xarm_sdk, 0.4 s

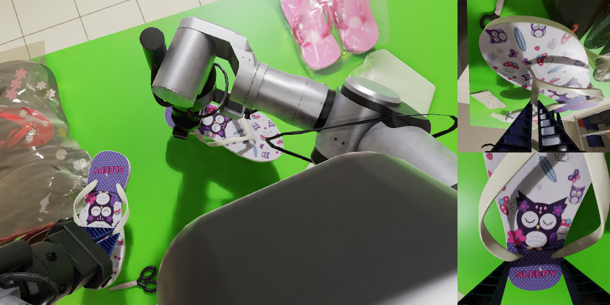R 408 -29 78, 0 0 -100, -79 61 0, 71. L 231 190 171, 16 -39 -91, 92 38 0, 9. Camera 135 5 939, 19 -8 -98, -41 -91 0
right.set_servo_cartesian([408.2, -29.2, 78.1, -179.7, -0.1, -127.4])
right.set_gripper_position(580)
left.set_servo_cartesian([231.0, 189.5, 171.4, -179.8, 24.6, 112.7])
left.set_gripper_position(78)

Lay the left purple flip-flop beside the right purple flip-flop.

right.set_servo_cartesian([418.0, -100.4, 74.7, -179.9, 0.0, -167.1])
right.set_gripper_position(241)
left.set_servo_cartesian([279.1, 66.3, 143.6, -179.8, 25.3, 131.0])
left.set_gripper_position(0)
